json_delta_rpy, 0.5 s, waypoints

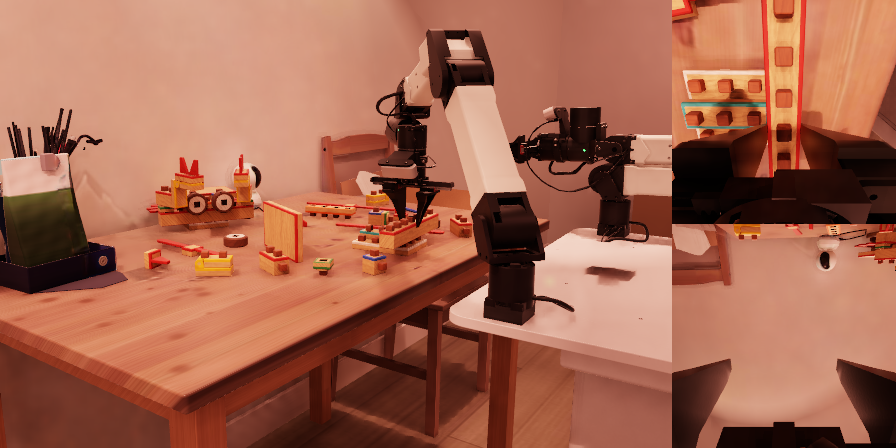R 246 -309 190, 100 -2 -5, 3 100 3, 88. L 325 -6 64, 0 0 -100, -100 -8 0, 31. Camera -296 1139 334, 56 -80 -21, -82 -58 0

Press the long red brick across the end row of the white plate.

{"right": {"position": {"x": 0.0, "y": 0.0, "z": 0.2}}, "left": {"position": {"x": 1.0, "y": -0.3, "z": -6.4}, "rotation": {"roll": -0.1, "pitch": -0.1, "yaw": -0.1}, "grip": 0.22}}
